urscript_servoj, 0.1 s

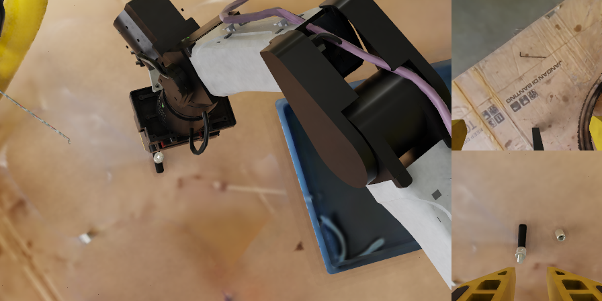R joints 38 171 102 -23 0 21, 330 -200 68, -2 -1 -100, 29 -96 0, 24. L joints 13 78 99 -84 6 10, 275 503 658, 45 -1 -89, 1 -100 2, 94. Camera -9 2 1289, 25 -21 -95, -2 -98 21
servoj([0.6661, 2.9828, 1.7848, -0.3932, -0.0032, 0.3684]) # right
rq_move(191) # right
servoj([0.2186, 1.3566, 1.7221, -1.4730, 0.1082, 0.1795]) # left
rq_move(0) # left

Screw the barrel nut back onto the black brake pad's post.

servoj([0.6194, 2.9599, 1.7817, -0.4107, 0.0025, 0.0790]) # right
rq_move(202) # right
